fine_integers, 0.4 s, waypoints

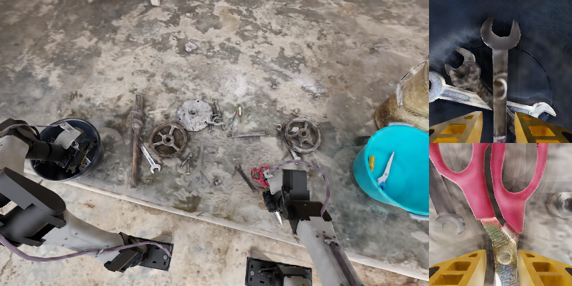R 251 -185 27, 26 12 -96, 43 -90 0, 24. L 281 536 48, 23 -8 -97, -31 -95 1, 24. Camera 147 1 753, 34 6 -94, 16 -99 0
25058,-18518,2694,-29771,-6693,-4332,2351,28105,53552,4782,30334,-4857,3688,2433

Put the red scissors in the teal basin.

26372,-22606,10329,-29995,-5326,-4951,0,28282,52934,13589,30282,-4966,3666,2550
